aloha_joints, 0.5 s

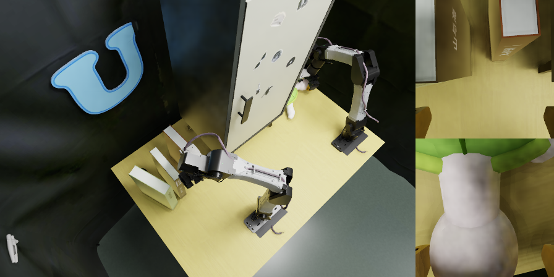R joints -15 115 84 -57 -12 -89, 378 -373 38, 8 19 -98, 97 -26 2, 90. L joints 40 89 109 -88 17 37, 271 476 302, 46 1 -89, 0 -100 -1, 94. Camera -37 668 1264, 35 -29 -89, -64 -77 0
[0.699, 1.556, 1.906, -1.540, 0.302, 0.647, 1.00, -0.260, 2.015, 1.466, -0.998, -0.203, -1.561, 0.96]

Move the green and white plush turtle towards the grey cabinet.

[0.699, 1.556, 1.906, -1.540, 0.302, 0.647, 1.00, -0.249, 2.013, 1.434, -1.001, -0.201, -1.548, 0.95]
